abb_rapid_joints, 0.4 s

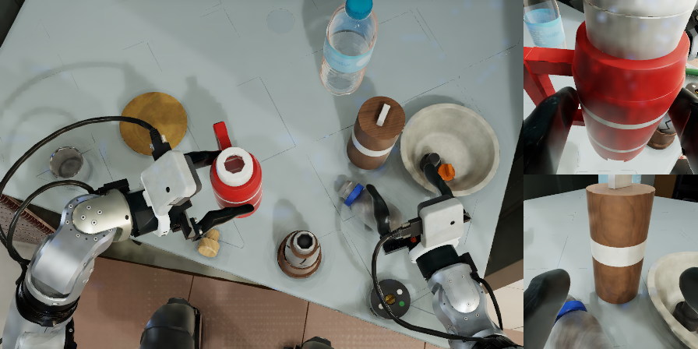R joints -53 -70 104 10 86 -47 2, 366 -172 87, 88 45 -13, 45 -89 -1, 69. L joints -29 29 3 -34 -33 70 -39, 304 38 188, 49 -80 -34, -85 -52 1, 59. Camera 87 -28 937, 30 4 -95, 15 -99 0
T_ROB_R: MoveAbsJ [-52.6,-69.8,103.7,10.0,85.9,-47.1,2.1], vmax, fine, tool0;
T_ROB_R: g_MoveTo 69.4;
T_ROB_L: MoveAbsJ [-28.7,28.9,2.6,-33.7,-32.7,69.9,-39.0], vmax, fine, tool0;
T_ROB_L: g_MoveTo 58.8;

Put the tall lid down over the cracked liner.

T_ROB_R: MoveAbsJ [-53.3,-69.5,102.9,9.7,85.8,-47.0,1.6], vmax, fine, tool0;
T_ROB_R: g_MoveTo 70.2;
T_ROB_L: g_MoveTo 46.2;
